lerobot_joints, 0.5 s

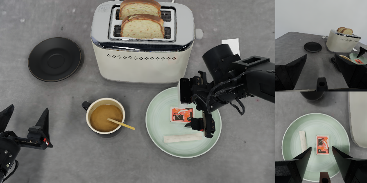R joints 22 101 56 -34 -22 -63, 276 -117 25, 0 42 -91, 100 -3 -1, 63. L joints 0 1 0 -10 14 -9, 232 259 134, 95 -22 -21, -18 -96 19, 88. Camera -4 1 703, 45 2 -89, 2 -100 -1
{"right_j1.pos": 21.7, "right_j2.pos": 100.7, "right_j3.pos": 56.1, "right_j4.pos": -34.2, "right_j5.pos": -22.2, "right_j6.pos": -63.5, "right_grip.pos": 72, "left_j1.pos": -0.1, "left_j2.pos": 0.8, "left_j3.pos": 0.3, "left_j4.pos": -10.3, "left_j5.pos": 14.0, "left_j6.pos": -9.5, "left_grip.pos": 100}

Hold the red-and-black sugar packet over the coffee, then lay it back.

{"right_j1.pos": 21.7, "right_j2.pos": 102.2, "right_j3.pos": 55.3, "right_j4.pos": -31.7, "right_j5.pos": -22.1, "right_j6.pos": -63.8, "right_grip.pos": 71, "left_j1.pos": -0.1, "left_j2.pos": 0.8, "left_j3.pos": 0.3, "left_j4.pos": -10.3, "left_j5.pos": 14.0, "left_j6.pos": -9.5, "left_grip.pos": 100}
